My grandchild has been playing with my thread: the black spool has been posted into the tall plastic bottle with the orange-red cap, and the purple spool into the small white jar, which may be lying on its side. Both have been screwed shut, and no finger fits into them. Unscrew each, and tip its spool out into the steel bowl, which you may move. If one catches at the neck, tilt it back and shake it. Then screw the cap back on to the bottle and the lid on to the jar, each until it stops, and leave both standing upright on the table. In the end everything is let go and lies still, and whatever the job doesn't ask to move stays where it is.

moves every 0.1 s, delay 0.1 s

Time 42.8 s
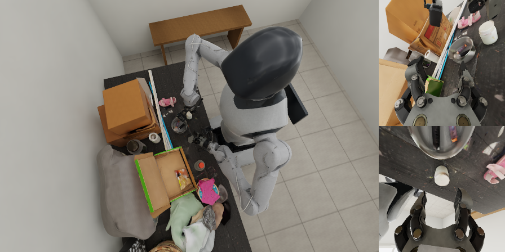C572 R500760361497600501426497567069e510683437 L502750315419518556552567554078e583705214

hold
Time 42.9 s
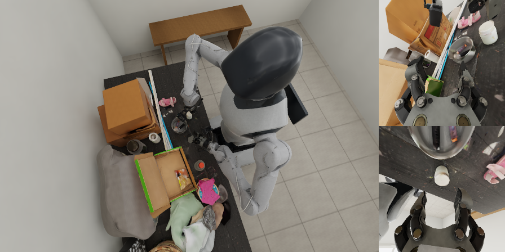C572 R500760361497600501426497567069e510683437 L502750315419518556552567554078e583705214

done
